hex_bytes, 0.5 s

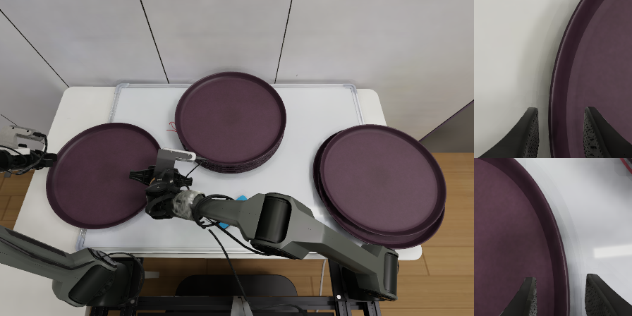R -222 705 286, -27 74 62, 94 35 -1, 29. L -569 694 327, 19 85 49, 97 -9 -21, 26. Camera 761, 0 91 42, 100 0 0

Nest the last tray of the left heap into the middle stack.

7998108B8800800800B4E7BB7E38C1800800800BD8
